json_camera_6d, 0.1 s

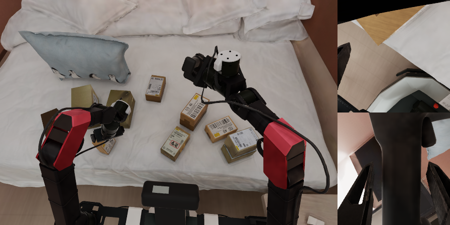R 91 -173 675, -44 -58 68, -39 81 43, 44. L -267 108 838, -35 37 86, 86 -23 45, 100. Camera 919, -2 -52 -85
{"right": {"position": [0.091, -0.173, 0.675], "rotation": [0.807, 0.074, 0.586, -0.390, 0.812, 0.434], "gripper": 0.044}, "left": {"position": [-0.267, 0.108, 0.838], "rotation": [-0.366, -0.900, 0.239, 0.864, -0.233, 0.446], "gripper": 0.100}}

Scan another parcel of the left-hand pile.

{"right": {"position": [0.091, -0.173, 0.675], "rotation": [0.807, 0.072, 0.586, -0.388, 0.813, 0.434], "gripper": 0.000}, "left": {"position": [-0.267, 0.108, 0.839], "rotation": [0.078, -0.904, 0.419, 0.935, 0.212, 0.283], "gripper": 0.101}}
